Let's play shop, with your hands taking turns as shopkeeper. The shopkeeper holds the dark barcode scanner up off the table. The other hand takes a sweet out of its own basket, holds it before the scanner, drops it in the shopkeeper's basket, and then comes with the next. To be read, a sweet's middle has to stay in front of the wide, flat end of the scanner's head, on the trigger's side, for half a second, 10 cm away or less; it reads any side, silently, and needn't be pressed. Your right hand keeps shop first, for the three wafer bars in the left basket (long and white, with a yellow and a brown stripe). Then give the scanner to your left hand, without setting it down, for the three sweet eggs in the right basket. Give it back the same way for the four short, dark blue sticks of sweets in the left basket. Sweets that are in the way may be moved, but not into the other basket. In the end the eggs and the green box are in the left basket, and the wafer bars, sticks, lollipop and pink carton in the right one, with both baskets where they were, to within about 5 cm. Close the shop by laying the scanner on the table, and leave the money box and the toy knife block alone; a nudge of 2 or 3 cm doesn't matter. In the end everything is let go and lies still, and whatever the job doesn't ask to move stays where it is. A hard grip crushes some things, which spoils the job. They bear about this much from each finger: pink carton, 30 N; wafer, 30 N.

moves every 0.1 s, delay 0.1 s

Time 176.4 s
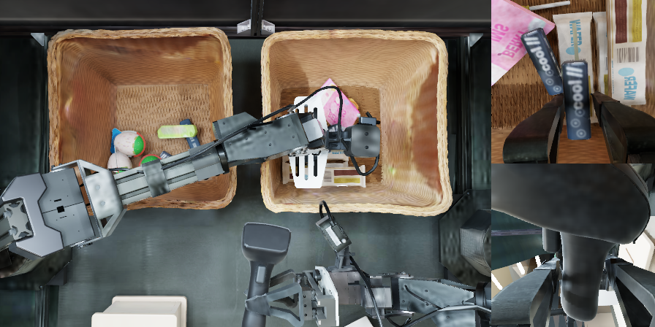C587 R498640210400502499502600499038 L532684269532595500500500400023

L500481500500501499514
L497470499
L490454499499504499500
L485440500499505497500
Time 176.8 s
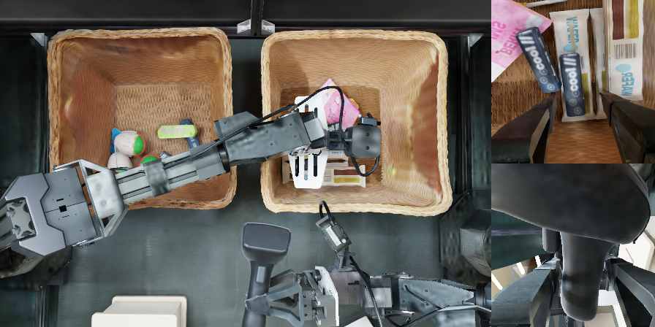C587 R498640210400502499502600499038 L530682268530596499498499400038

L478428500499507496500
L472427503499507497500
L467430503499507498500
L465434502498507498500
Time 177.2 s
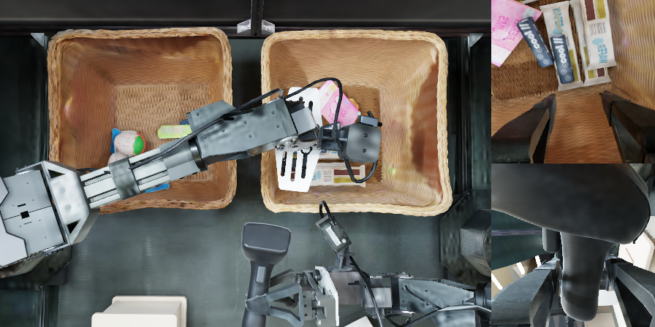C587 R498640210400502499502600499038 L523663266530595494488498401038

L460442501498508498500
L455451500498508498500
L453468499498507499500
L453480498498506500500
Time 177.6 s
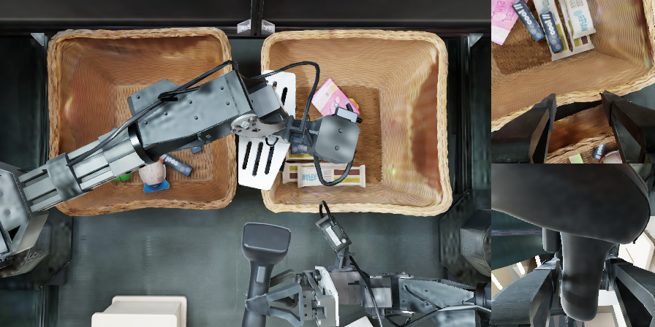C587 R498640210400502499502600499038 L510646266530595489477496403038

L457488498498505500500
L457496498498505500500
L457502498498505499500
L461506499498504499500
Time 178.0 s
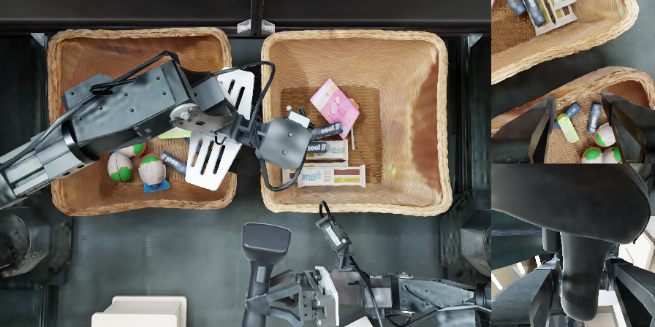C587 R498640210400502499502600499038 L496644265528595485469494405038

L464513499498504500500
L466521497497505500500
L469523497497505500500
L471526498498505500500
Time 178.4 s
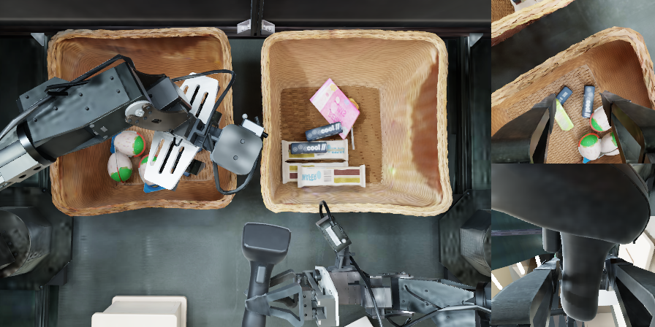C587 R498640210400502499502600499038 L484649264527594481461492408038

L473528498498504500500
L476529498498504501500
L482521499498502501500
L484517499498502501500
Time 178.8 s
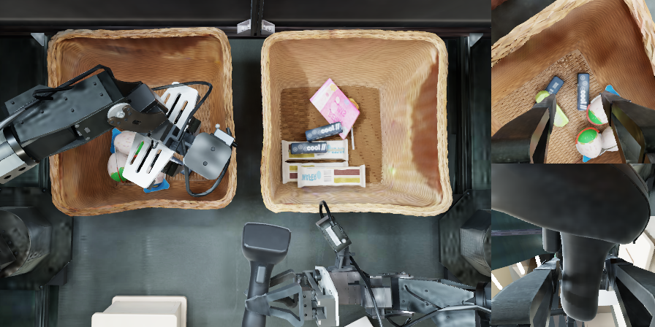C587 R498640210400502499502600499038 L475659263525594478455491411038

L486515499
L487515499498501500500
L489513500
L490510500498500500500
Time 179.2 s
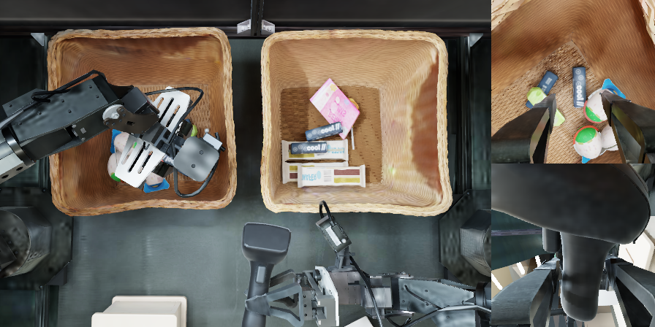C587 R498640210400502499502600499038 L471664262524594476452490413038

L492508499
L492507499498500500500
L493507499
L492507500498500500500
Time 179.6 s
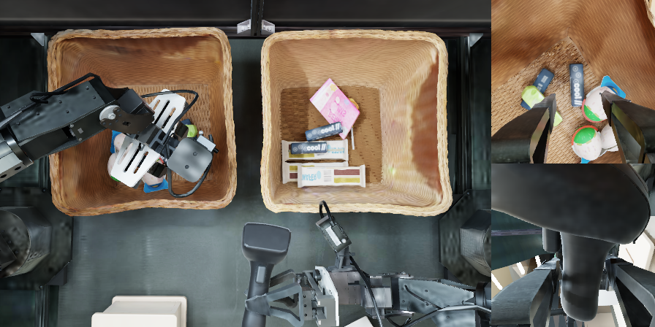C587 R498640210400502499502600499038 L469667262524594476451490413038

L493506500
L495504500
L497502500
L497501499
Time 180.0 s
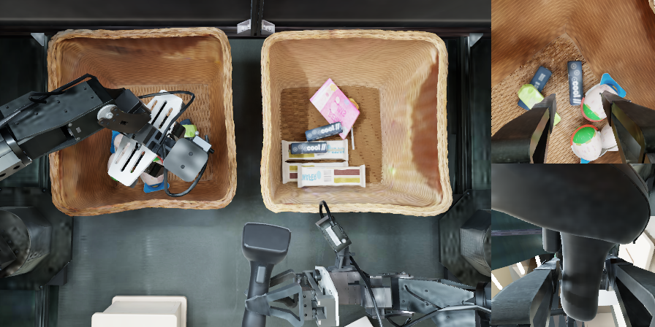C587 R498640210400502499502600499038 L468669262524594475450490414038

L497501499
L498500500
L498501500
hold
hold
